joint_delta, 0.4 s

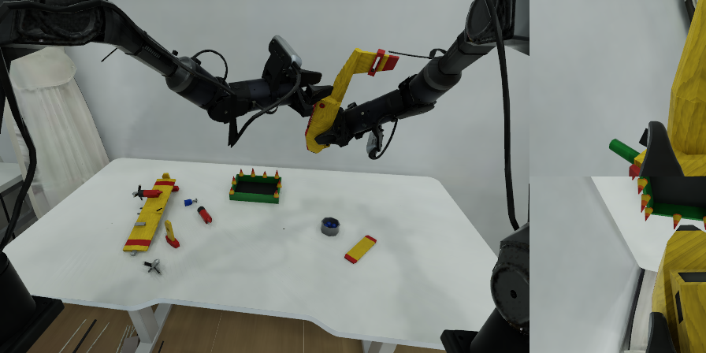R joints 0 124 -79 78 48 42, 487 -135 237, 40 73 -56, -92 27 -29, 44. L joints -35 118 -76 33 -46 -1, 422 -111 374, 50 -86 4, -79 -48 -38, 41. Camera -175 -57 511, 85 9 -52, 11 -99 0

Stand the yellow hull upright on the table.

R518437570394450492456 L548469533555432454501
